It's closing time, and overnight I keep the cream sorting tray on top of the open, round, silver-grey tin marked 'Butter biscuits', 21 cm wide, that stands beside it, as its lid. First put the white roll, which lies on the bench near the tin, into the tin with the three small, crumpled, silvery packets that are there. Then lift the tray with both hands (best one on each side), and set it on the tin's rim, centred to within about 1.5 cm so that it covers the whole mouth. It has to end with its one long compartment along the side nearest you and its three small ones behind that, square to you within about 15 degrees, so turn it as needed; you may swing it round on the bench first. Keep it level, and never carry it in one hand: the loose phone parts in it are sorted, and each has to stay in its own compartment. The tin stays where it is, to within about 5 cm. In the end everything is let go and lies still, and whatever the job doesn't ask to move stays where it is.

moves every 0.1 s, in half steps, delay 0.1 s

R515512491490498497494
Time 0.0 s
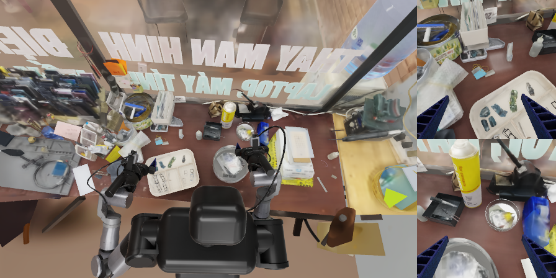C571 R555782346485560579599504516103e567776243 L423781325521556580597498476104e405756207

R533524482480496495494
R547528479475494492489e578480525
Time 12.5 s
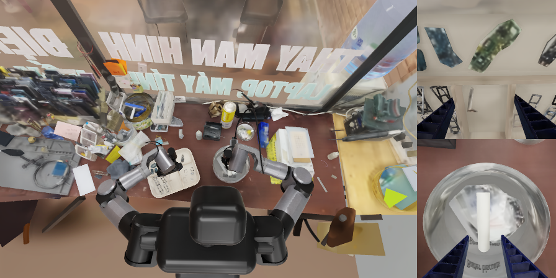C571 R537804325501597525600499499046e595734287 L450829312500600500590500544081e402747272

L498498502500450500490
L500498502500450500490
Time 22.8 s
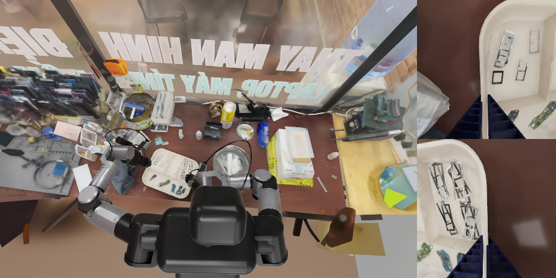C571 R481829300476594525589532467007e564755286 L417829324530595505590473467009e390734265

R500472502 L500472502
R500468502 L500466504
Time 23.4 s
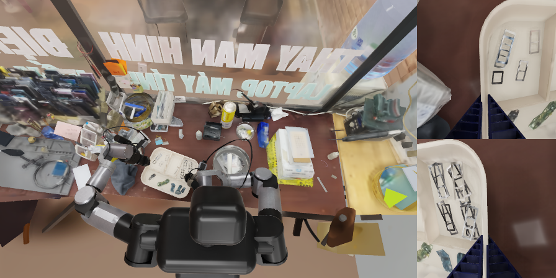C571 R480823300475594525589532467007e564753288 L417823324530595504590473467009e388731264

L502496502
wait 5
R502480498 L500480500
R500460498 L500460500
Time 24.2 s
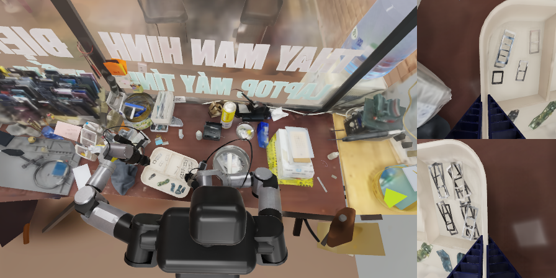C571 R481821300476594525589532467007e564752289 L417822324530595504590473467009e388730264

R500434502 L500434502
R504418502 L504420502
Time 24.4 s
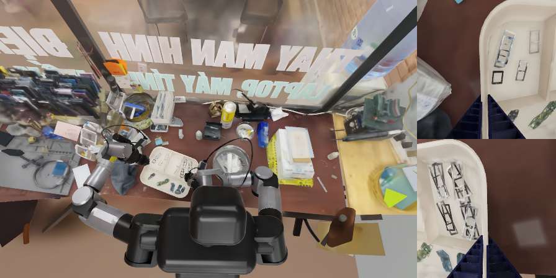C571 R481815300476594524589532467007e564750290 L417815324530595504590473467009e386726263

R523428509502498502495 L520428505502498500491
R539446513500496502495 L536446504
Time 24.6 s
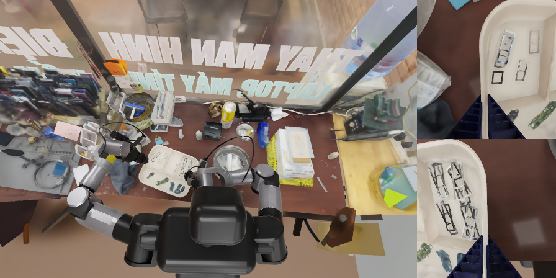C571 R483807301475594525589532468007e566747292 L419807324530595505591473468009e385722263

R553470515500494500495 L548470501502496500491
R559486516502494500495 L554486502502494502491
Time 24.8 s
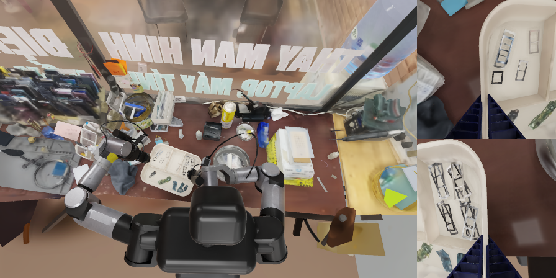C571 R490803303474594525590532470007e573744293 L425803324530595506592473470009e385721263

R563496514500494500495 L558496500500494500491
R565498514498492500495 L560500500500494500491
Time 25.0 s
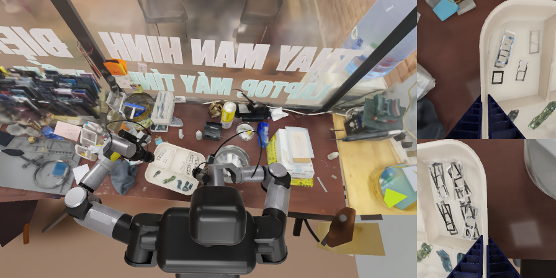C571 R495803305474594524590532472007e579742292 L430803324530595506592473472009e386721264

R565500514498494500495 L560502500500494500491
R563502514500494500495e564496468 L558502502502496500491e515528515
